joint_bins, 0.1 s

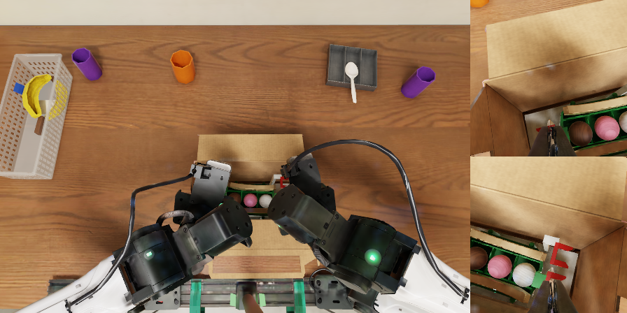R joints 59 58 49 -50 25 35, 197 -80 189, 60 15 -78, 26 -96 1, 3. L joints -63 58 46 -43 -33 -37, 201 69 193, 72 -16 -68, -24 -97 -2, 3. Camera 61 33 788, 33 -1 -94, 0 -100 1

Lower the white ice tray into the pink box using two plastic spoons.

128 128 128 128 128 128 0 128 128 128 128 128 128 0
